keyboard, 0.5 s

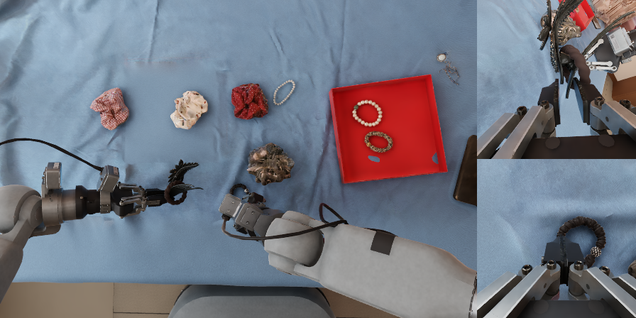R -40 836 -63, -33 93 16, 44 0 90, 3. L -189 752 -44, 90 44 4, 41 -78 -47, 16. Camera 855, -4 100 5, 100 4 0

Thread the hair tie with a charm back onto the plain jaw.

R> a12 r115 w5 i6 q2 j13 x3 L> s1 x16
